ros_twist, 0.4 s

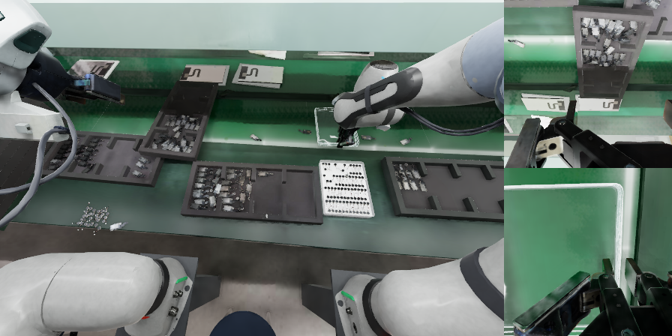R 554 -295 3, -5 -1 -100, -100 0 5, 20. L 350 366 400, 51 -1 -86, 0 100 -2, 88. Camera 43 10 704, 47 7 -88, 8 -100 -3

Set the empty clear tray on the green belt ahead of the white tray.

right_twist: {linear: {x: -0.030, y: -0.002, z: 0.040}, angular: {x: -0.01, y: -0.31, z: 0.00}}
right_gripper: {position: 0.036}
left_twist: {linear: {x: 0.000, y: 0.000, z: 0.000}, angular: {x: 0.00, y: 0.00, z: 0.00}}
left_gripper: {position: 0.088}
